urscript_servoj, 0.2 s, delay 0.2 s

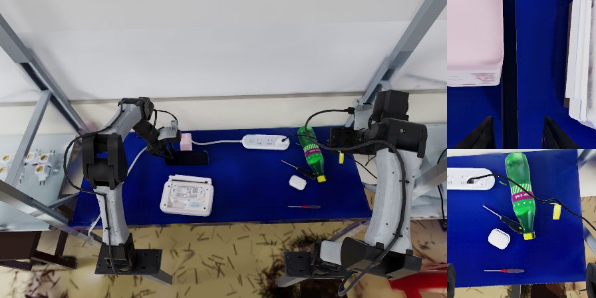R joints -12 77 99 -84 -7 -10, 278 -351 319, 48 2 -88, 0 -100 -2, 97. L joints -3 127 102 -77 31 85, 378 205 77, -20 -50 -84, -97 -2 24, 36. Camera -132 -18 972, 51 2 -86, 2 -100 -1
servoj([-0.2161, 1.3499, 1.7345, -1.4664, -0.1199, -0.1826]) # right
rq_move(3) # right
servoj([-0.0502, 2.2138, 1.7858, -1.3433, 0.5373, 1.4871]) # left
rq_move(161) # left

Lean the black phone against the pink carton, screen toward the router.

rq_move(0) # right
servoj([0.0409, 2.0257, 1.7748, -1.4182, 0.5200, 1.5868]) # left
rq_move(81) # left
